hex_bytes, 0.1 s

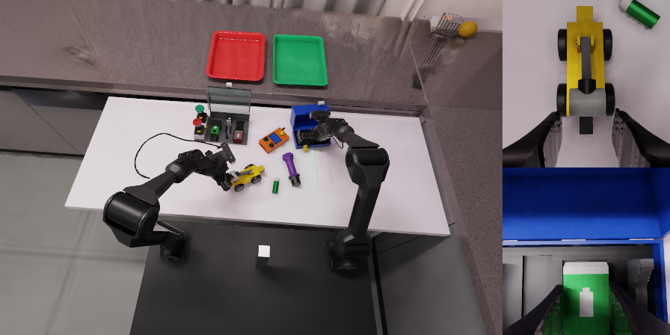R 305 969 654, -6 90 43, 99 1 12, 34. L -63 876 421, 44 87 23, 46 0 -89, 39. Camera 995, 2 89 46, 100 -2 0

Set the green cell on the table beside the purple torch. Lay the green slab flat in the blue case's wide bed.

800800800800800800FFF800800800800800800962
